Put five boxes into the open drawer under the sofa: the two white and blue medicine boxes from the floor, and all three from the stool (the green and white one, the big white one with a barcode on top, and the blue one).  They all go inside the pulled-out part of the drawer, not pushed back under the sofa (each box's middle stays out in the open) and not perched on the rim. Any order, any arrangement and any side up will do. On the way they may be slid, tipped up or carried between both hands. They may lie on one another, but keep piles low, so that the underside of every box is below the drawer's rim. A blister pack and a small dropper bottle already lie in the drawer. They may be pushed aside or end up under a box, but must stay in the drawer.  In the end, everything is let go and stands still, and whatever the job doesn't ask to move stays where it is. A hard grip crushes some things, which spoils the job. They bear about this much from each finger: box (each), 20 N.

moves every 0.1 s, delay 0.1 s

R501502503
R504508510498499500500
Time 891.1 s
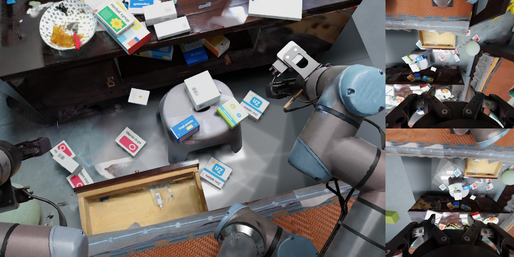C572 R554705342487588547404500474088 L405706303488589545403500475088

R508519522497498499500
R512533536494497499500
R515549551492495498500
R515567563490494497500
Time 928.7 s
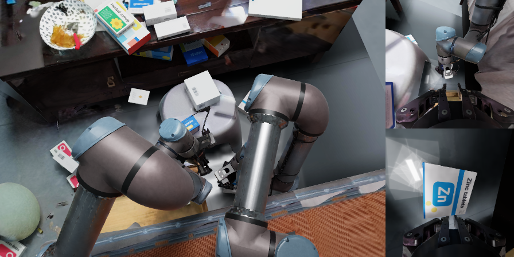C572 R528920322463588471506471404014 L513851325538591484527473408032

R524499497498489502500 L519514503
R524498497498489502500 L519514503
R525498499498490502500 L519515503
R525498500497490502500 L519516503
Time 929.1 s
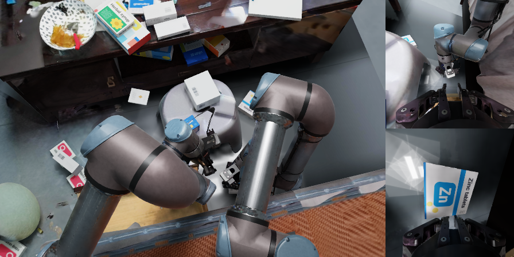C572 R534920321464587466515470406014 L517854325538591484527473408032

R525499502497491502500 L519516503
R525499503497492502500 L519516503
R525499503497492502500 L519516503
R526499503497493502500 L519517503
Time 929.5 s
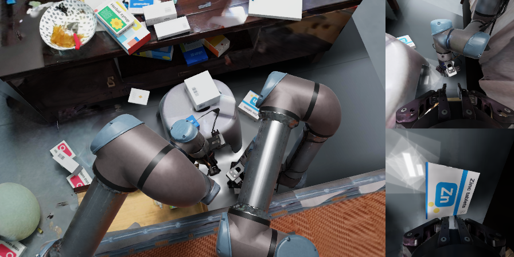C572 R540920320466586461523468408014 L522858326538591484527473408032

R525498503497493502500 L519516502
R519498503498495502500 L518516502
R512498502499496501500 L517516502
R506497501 L516515502
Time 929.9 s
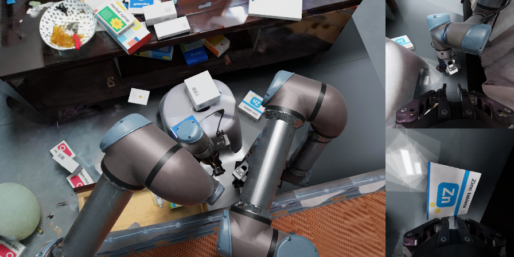C572 R545920321467584457528466410014 L526862327538591484527473408032

R502495501 L514515502
R503490502 L514516502
R506485502 L514517502
R508482503 L515519502
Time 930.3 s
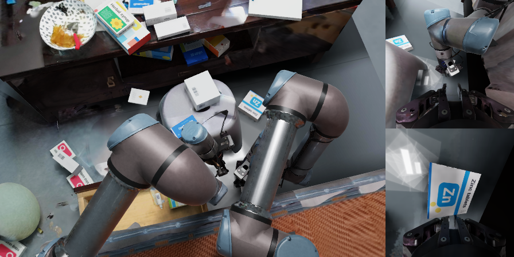C572 R546919321467584457530466411014 L530865327538591484527473408032

R511479504 L515519503
R512478504 L516520503
R510482503 L512516502
R511485505500500502518 L511517502
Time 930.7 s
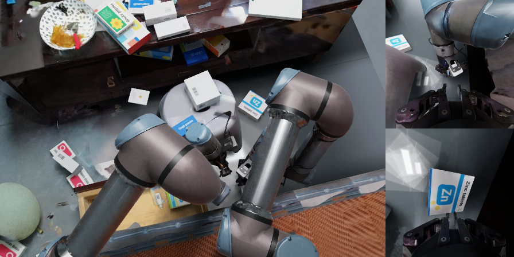C572 R548915322467584457530466411014 L533870328538591484527473408032

R513488507501501503518 L510518502
R515489510502501504518 L511520502
R517489511503501504518 L511521502
R515490511503501504507 L510519501
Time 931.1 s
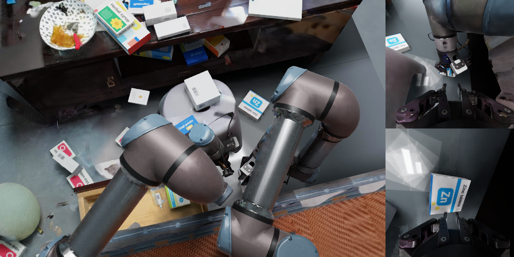C572 R551912323466584457530467411029 L535874328538591484527473408032

R515490511504501504500 L509520501
R516490512504501504500 L508520501
R517490512504500504500 L508521501500499500500
R518490513504500504500 L508522501
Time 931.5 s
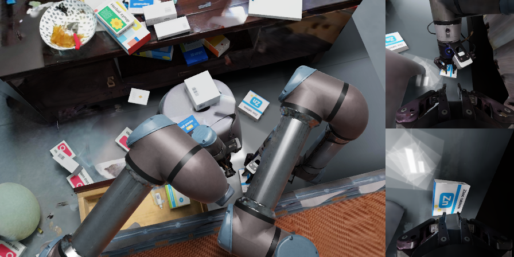C572 R555910326463584460531471409032 L538878329538591484527473408032

R515491511503500504500 L507519501
R516495512503501504500 L506520501
R516498513504501504500 L505521501
R517502513504501504500 L505523501
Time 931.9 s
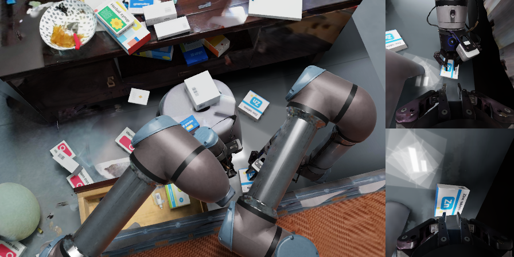C572 R559908328460584463531474409033 L539883329538591484528472408032

R518503514504501504500 L505524501
R519505514504501505500 L505524501
R519506513504501505500 L505525500
R519506513504500505500 L505525500
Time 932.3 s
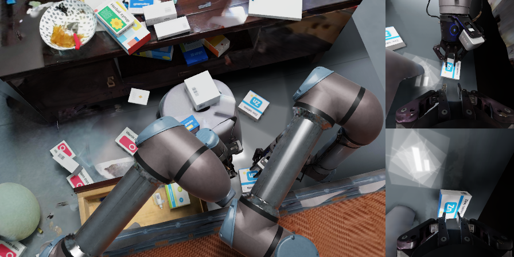C572 R564909332457584466531478408033 L540889329538591484528472408032

R518506512504500505500 L505524500
R518506512504500505500 L504524500
R518506513504501505500 L503524500
R518507513504501505500 L502525500
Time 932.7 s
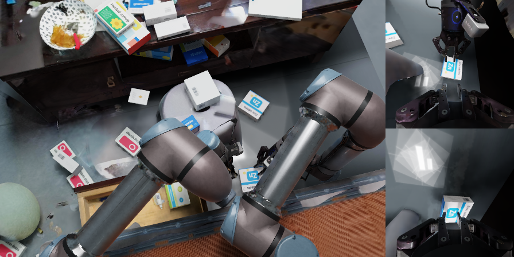C572 R568911335454583469532483407033 L541894330538591484528472408032

R519507513504501505500 L502525500
R518506513504501505500 L502524500
R517506512504501504500 L502522500
R516505511503501504500 L501521499
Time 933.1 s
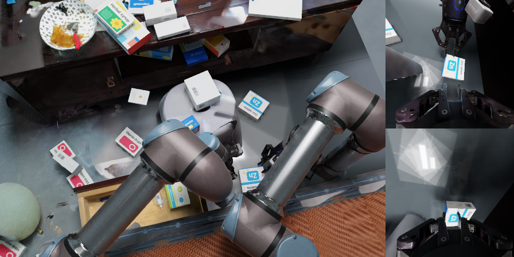C572 R573912338451582472532487406033 L542900330538591484528472408032

R514505510503500504500 L501519499
R513504509503500503500 L501517499
R511504507502500503500 L501514499
R507502505 L501513499
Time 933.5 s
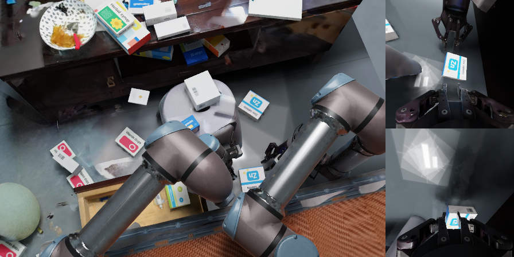C572 R576914340448582474532491406033 L542905330538591484528472408032

R504501503 L501512499
R502500501 L501512499
L501511500
L501510500
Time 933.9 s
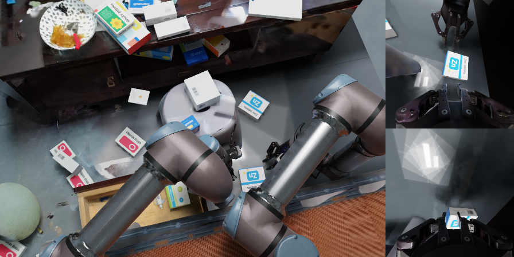C572 R578914341447581475532492406033 L542907330538591484528472408032

L500509500
L500509499
L500508499
L500507499
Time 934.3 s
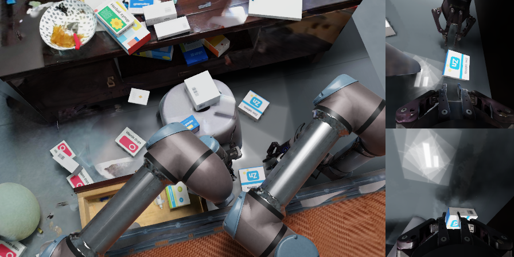C572 R578914341447581475532492406033 L542910330538591484528472408032

L500506499
L501506500
L501506500
L501505500
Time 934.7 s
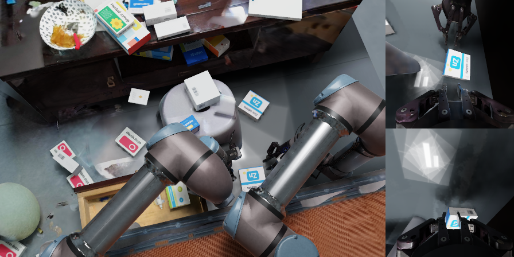C572 R578914341447581475532492406033 L542911330538591484528472408032

L500505499
L500505499
L500505499
L500505499
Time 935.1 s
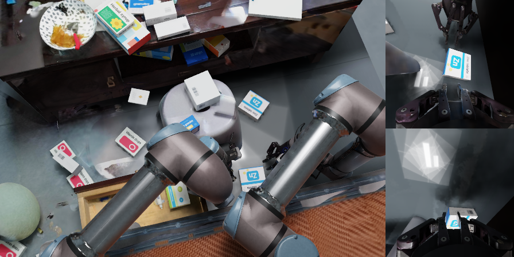C572 R578914341447581475532492406033 L542912330538591484528472408032

L500505499
L500505499
L501505500
L501504500
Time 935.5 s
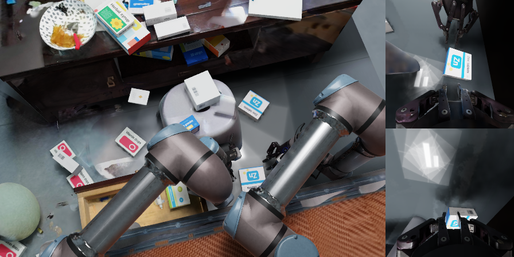C572 R578914341447581475532492406033 L542913330538591484528472408032

L501503500
L500502499
hold
hold
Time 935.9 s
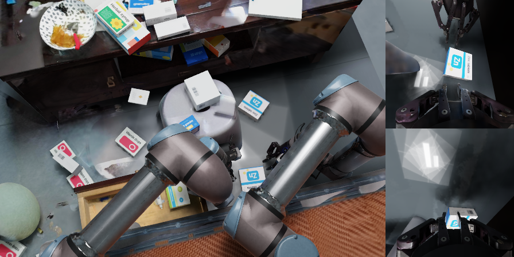C572 R578914341447581475532492406033 L542914330538591484528473408032

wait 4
R502504496498502498500 L501503498499501500500
R505508492496503496500 L503507495498502499500
R507512488494504494500 L504511493497503499500
R506512487494504494500 L504510493497503499500
R507513486493504493500 L505511493497503498500
R507513487493504493500 L505511493498503498500
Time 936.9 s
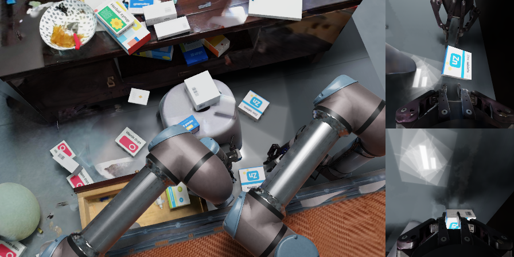C572 R579916339449582473529487405033 L542916328538591482526471408032

R507513487493504493500 L505511493498503498500
R507513487493504494500 L504511493498503499500
R505511489495503495500 L503509494498502499500
R501510492496502496500 L502509496
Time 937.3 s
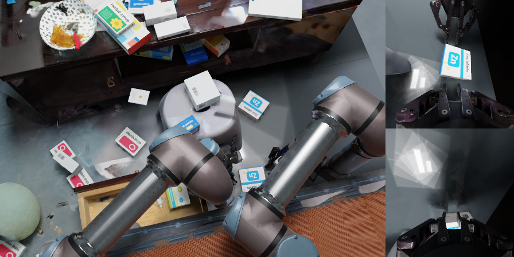C572 R581919336453583470525480405033 L543919326539590479523469408032

R497509494498502498500 L502510497
R496508496 L501509498
R493506496 L501507499
R492505497 L501504500
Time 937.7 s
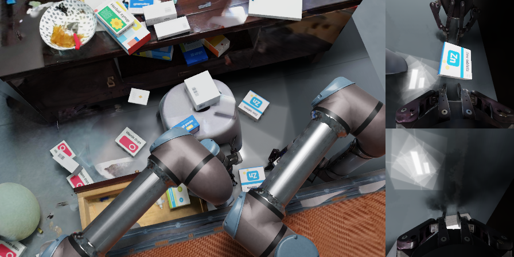C572 R581921334455583469523477405033 L544921325539589478522468408032

R491503497 L501502500
R490502497
R490501497501500500500
R490501497
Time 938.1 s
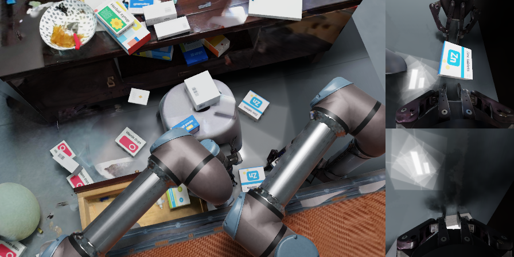C572 R579922334455584469522477405033 L544922325539589478522468408032

R491501498
R492501498 L500500500
R493501498
R493501498501500501500
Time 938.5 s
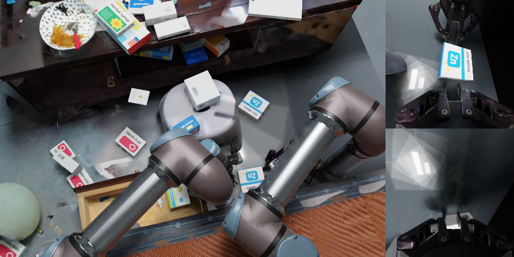C572 R577922334455584470523478405033 L544922325539589478522468408032

R494501498
R494501498
R494501498
R494501498 L500501500
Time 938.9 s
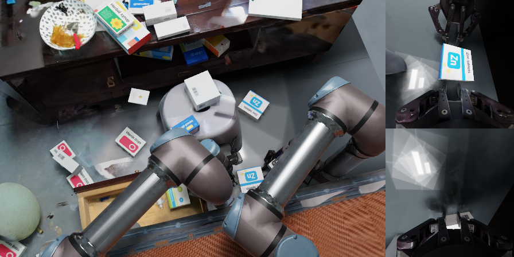C572 R576922334455584470522478405033 L544922325539589478522468408032

R495501498
R495501498
R495501497
R495500498
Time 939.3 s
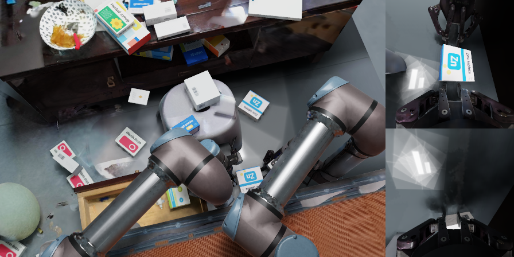C572 R575922333454584470523479405033 L544922325539589478522467408032

R495500498 L501500501
R495500498
R495500498 L502500501
R496501498
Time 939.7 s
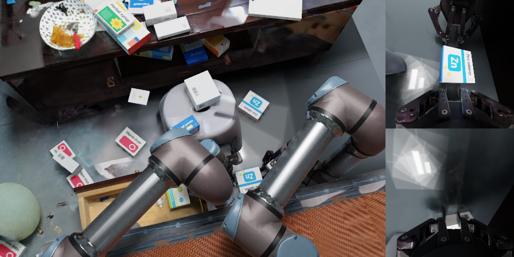C572 R574922333454584470523479405033 L544922326539589478522468408032

R497501498
R498501499
R498501499
hold
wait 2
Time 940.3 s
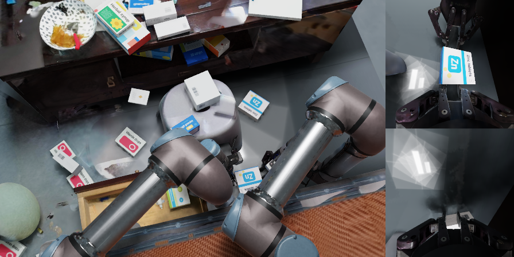C572 R574922333454584470523479405033 L545922326539589478522468408032

hold
R499500499 L501499500
R499500499 L501499500
L501499501
L501500501
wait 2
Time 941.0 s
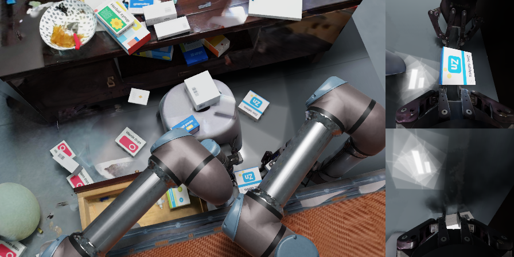C572 R573922332454584470523479405033 L545922326539589478522467408032

hold
R499500500 L502499501
R498500500 L502500500
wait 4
R499496500 L501496500
R499492500 L501492500
R499485501 L500484501
R498478502 L499477503
R497470504 L498468505
R495463505 L497462506
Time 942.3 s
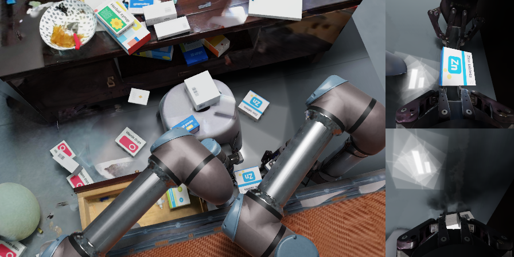C572 R573920333454584470523479405033 L545920325539589478522467408032

R494455507 L495453508
R493448508 L494447509
R492442509 L493441510
R491438510 L493437511
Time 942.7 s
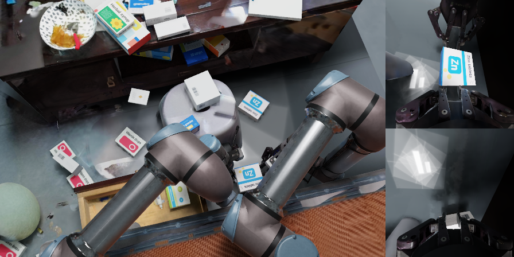C572 R572909334454584470523479405033 L544910327539589478522467408032

R490435510501500500500 L491434511
R489434510 L490433510
R485434508 L487432508501500500500
R483434506501499501500 L485432507
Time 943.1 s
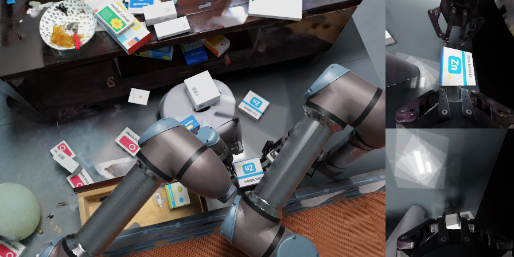C572 R570894337455584471523479405033 L542895330539590478523467408032

R478436503 L480434503502499500500
R474437500 L476435501
R468440496501499501500 L471438496
R464442493 L467441493
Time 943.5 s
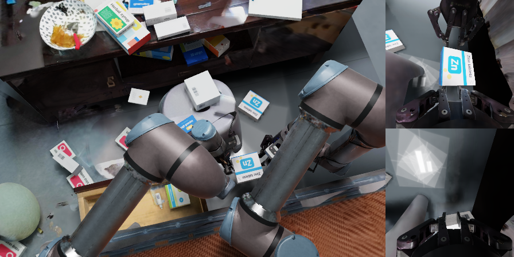C572 R565879338454584471523480405033 L537879331538590479523468408032

R459446489502499501500 L462444489502499500500
R456449486 L459447486
R453453482 L455452483
R450457480 L453455480
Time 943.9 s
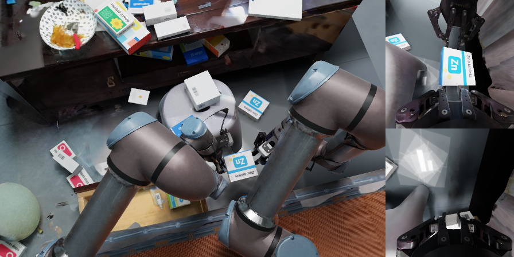C572 R556866336454584472524481405033 L528866328538590480524469408032

R456465481501500501500 L459464482502500499500
R463473483 L466472484
R470480486 L472479487
R474484488501500501500 L477483489
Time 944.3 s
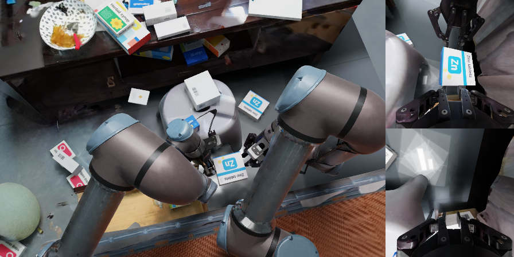C572 R545857332454584472525482405033 L517857324538590481524470408032

R476487490 L479485490
R480489492 L483488492
R480491492 L483489492501500500500
R480492492501500500500 L483490492
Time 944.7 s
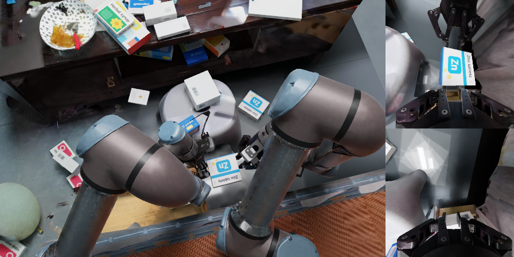C572 R540854329454584473525483405033 L512854322538590481524471408032

R479492491 L482490492
R478492491 L481490491502499500500
R477492491501499500500 L481490491
R477492490 L480491491
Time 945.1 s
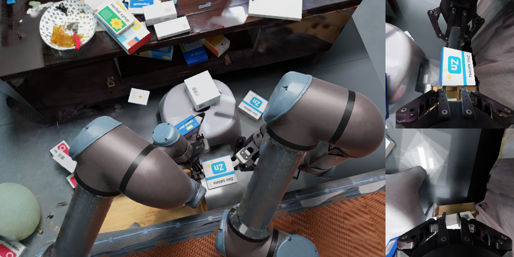C572 R535852327454585473525483405033 L507852319538591482525471407032

R477492490 L480491491
R478492490 L481491491
R482494492 L485492493
R483495493501500501500 L486494494
